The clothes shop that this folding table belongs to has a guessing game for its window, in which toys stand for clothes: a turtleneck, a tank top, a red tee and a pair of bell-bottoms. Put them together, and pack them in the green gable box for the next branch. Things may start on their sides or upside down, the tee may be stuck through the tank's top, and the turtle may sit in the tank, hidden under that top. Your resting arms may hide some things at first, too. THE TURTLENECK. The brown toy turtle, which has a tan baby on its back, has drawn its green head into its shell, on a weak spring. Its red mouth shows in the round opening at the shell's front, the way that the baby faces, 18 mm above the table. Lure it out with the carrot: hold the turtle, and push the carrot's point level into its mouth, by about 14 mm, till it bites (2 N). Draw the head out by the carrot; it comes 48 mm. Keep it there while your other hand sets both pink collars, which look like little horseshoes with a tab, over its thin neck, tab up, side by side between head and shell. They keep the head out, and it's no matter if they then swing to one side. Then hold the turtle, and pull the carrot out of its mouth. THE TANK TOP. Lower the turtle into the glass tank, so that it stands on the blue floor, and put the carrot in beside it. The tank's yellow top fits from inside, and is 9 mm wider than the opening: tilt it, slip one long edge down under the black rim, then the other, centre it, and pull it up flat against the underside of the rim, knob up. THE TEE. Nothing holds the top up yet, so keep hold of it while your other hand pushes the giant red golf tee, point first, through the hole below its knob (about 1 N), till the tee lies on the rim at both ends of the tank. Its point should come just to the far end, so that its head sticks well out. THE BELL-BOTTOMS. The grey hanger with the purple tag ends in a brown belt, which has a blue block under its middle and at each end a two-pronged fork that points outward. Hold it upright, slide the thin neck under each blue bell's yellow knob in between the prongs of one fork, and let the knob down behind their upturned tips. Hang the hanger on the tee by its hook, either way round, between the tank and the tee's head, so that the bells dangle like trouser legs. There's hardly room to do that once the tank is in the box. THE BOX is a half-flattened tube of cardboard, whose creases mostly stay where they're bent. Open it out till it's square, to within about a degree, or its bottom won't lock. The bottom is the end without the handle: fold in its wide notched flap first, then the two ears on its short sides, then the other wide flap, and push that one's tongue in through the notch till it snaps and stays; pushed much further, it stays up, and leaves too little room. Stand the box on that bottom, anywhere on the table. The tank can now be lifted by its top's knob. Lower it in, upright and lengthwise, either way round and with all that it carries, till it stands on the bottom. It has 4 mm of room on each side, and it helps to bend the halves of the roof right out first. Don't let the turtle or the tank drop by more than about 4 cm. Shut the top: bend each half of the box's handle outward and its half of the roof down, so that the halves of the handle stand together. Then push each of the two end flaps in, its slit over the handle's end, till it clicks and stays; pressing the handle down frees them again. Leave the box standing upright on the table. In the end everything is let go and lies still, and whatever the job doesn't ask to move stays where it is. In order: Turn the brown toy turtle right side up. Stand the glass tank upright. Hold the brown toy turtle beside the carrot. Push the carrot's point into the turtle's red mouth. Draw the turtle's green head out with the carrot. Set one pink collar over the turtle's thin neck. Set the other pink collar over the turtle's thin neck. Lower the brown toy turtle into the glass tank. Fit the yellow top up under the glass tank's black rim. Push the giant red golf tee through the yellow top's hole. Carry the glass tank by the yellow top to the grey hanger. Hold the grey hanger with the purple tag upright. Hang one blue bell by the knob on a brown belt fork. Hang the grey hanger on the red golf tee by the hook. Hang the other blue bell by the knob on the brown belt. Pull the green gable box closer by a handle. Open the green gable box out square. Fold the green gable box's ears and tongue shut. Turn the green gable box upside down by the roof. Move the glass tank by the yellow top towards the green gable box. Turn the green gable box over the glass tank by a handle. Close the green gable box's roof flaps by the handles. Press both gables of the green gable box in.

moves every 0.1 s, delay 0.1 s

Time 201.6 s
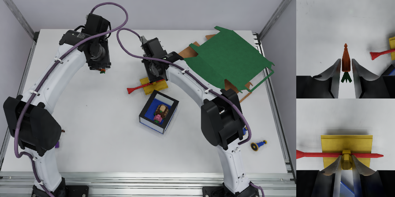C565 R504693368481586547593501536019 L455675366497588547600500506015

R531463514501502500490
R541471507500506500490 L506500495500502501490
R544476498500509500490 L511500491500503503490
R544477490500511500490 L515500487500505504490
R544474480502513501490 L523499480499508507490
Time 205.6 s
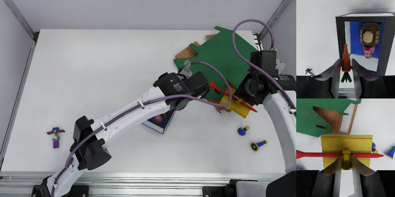C565 R583672333528587541580502441019 L506677328486585550578541453015

R507503490500504498490 L496502502502500503490
R506503490500504498490 L495502501501500503490
R506503490500504498490 L496502501501500503490
R506503490500504498490 L495502501501500504490
R506503490500504498490 L495502501501500504490
R506503490500504498490 L495502501501500504490
R506503490500504498490 L495502501501500504490
R505502492500503498490 L495502501501500504490
R504500496501502498490 L495502501501500503490
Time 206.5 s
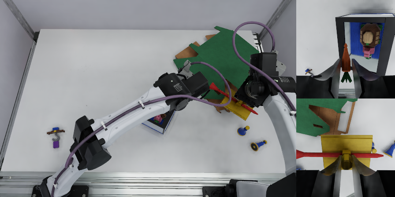C565 R584672330530587540579501438019 L506677329485585551578542454015

R503500499 L496503500501500503490
L497503500
L497503499
L497504499
L497504498
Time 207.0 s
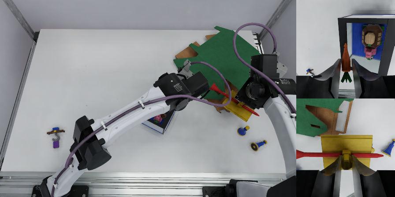C565 R585673330531586540578500438019 L505677329484584552578543454015

L497504498
R501499502 L498504498
R500499502 L498503498
R500499503 L498503498
R500499503 L498503498
R500499503 L501509493498501501490
R500499503 L505514488496501499490
R500499503 L503519491496501500490
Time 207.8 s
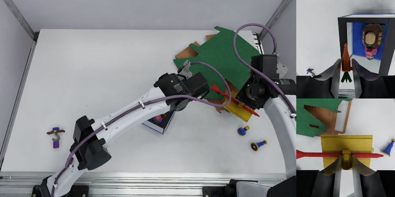C565 R585673330531586539578500438019 L505679328483584551577544454015

R500499503 L502520495497501499490
R500499502 L501520498498501497490
L501519500499501496490
L502517502500501495490
L504515503500500494490
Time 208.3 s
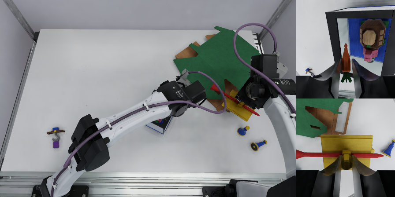C565 R585673330531586540578501438019 L503688327481585549575545452015

L504516503500500495490
L503516503500500496490
L502512503500500496490
L501510503500500496490
L501508503500500496490
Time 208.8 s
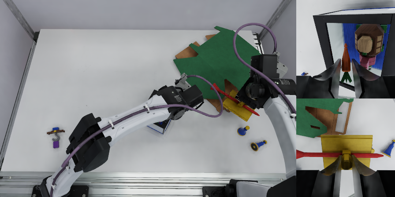C565 R585673330531586540578501438019 L503693327481585550575545452015

L501506503500500496490
L500506503500500497490
L500507503499500497490
L499507502
L499506502
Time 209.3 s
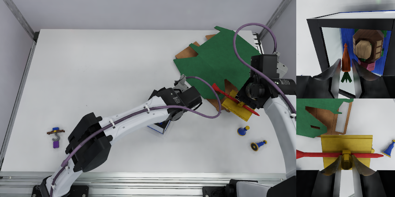C565 R585673330531586540578501438019 L503696328482584551576545452015

L499504501
L499501501500500498490
hold
hold
hold
